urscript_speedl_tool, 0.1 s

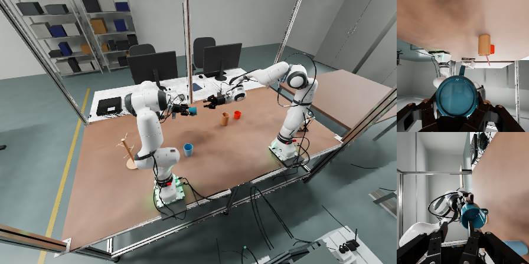R 52 739 1077, -98 14 -16, 14 99 2, 46. L -54 790 1046, 97 25 7, -8 2 100, 72. Camera 1093, 0 71 71, 100 0 0

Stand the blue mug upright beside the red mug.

speedl(in_tool([0.000, 0.000, 0.000, 0.00, 0.00, 0.00]), a=5) # right
rq_move(126) # right
speedl(in_tool([0.009, 0.007, 0.022, -0.08, 0.00, -0.03]), a=5) # left
rq_move(163) # left
